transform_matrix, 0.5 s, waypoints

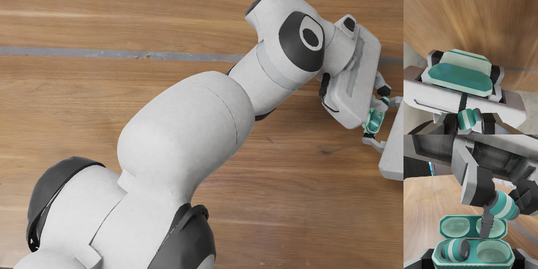R 539 -321 112, 38 81 -45, 91 -42 0, 61. L 562 -318 171, -40 -80 -45, 92 -32 -24, 22. Camera 154 1 1008, 37 0 -93, 0 -100 0
right matrix: 0.191 0.906 0.377 0.539 0.411 -0.422 0.808 -0.321 0.891 0.001 -0.454 0.112; gripper: 0.061
left matrix: -0.049 0.916 -0.399 0.562 0.505 -0.322 -0.801 -0.318 -0.862 -0.240 -0.447 0.171; gripper: 0.022

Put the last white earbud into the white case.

right matrix: 0.191 0.907 0.376 0.539 0.411 -0.422 0.808 -0.321 0.892 0.000 -0.453 0.112; gripper: 0.055
left matrix: -0.063 0.910 -0.410 0.562 0.512 -0.324 -0.796 -0.322 -0.857 -0.260 -0.445 0.150; gripper: 0.018
